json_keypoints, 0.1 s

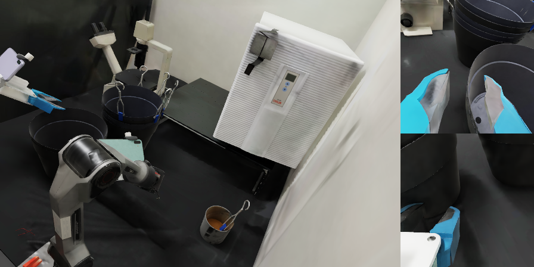R 291 -94 63, 30 78 -55, 86 -47 -18, 42. L 338 134 190, 77 -45 -46, -40 -89 21, 34. Camera -262 -538 775, 81 21 -55, 42 -86 28
{"right": {"points": [254.5, -186.6, 129.4, 264.2, -79.0, 68.7, 317.8, -108.2, 57.2]}, "left": {"points": [245.7, 187.3, 245.0, 326.9, 109.5, 195.2, 348.3, 157.8, 184.0]}}

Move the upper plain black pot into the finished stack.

{"right": {"points": [254.2, -183.2, 129.8, 266.0, -75.7, 69.3, 319.0, -105.7, 58.0]}, "left": {"points": [245.5, 187.0, 242.6, 326.9, 109.3, 192.8, 348.3, 157.9, 181.6]}}
